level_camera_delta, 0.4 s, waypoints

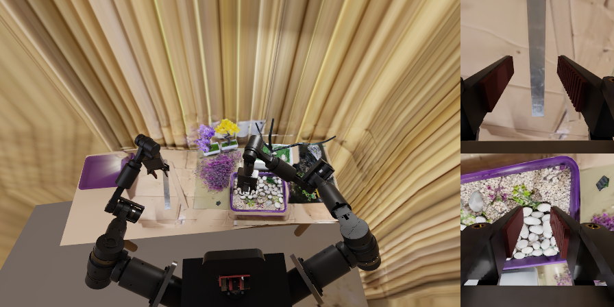R 62 1234 518, 0 100 0, -98 0 19, 33. L -418 1278 637, 0 100 0, 98 -1 18, 54. Camera 1385, -2 85 52, 100 2 0

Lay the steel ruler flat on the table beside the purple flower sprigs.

R625483516500506499501 L500508501500500500503
